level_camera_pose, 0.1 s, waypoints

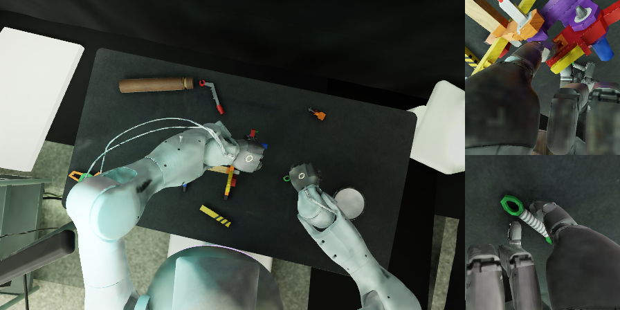R 239 1269 -21, 29 96 3, 12 0 -99, 23, tips -48 -80 197, -45 -109 197, -27 -79 96, -7 -82 91, 12 -87 82. L 43 1128 43, 8 97 21, 99 -5 -14, 12, tips -46 84 191, -48 107 193, -26 78 96, -7 82 92, 11 86 82. Camera 1287, 0 100 4, 100 0 0
R560817245529596503512500401023t500500500i500500500m500500500r500500500l500500500 L511782261508597521599495486012t500500500i500500500m500500500r500500500l500500500

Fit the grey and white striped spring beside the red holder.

R559817245534594503509500400026t500499500 L511782261508597521599495486000t499499501
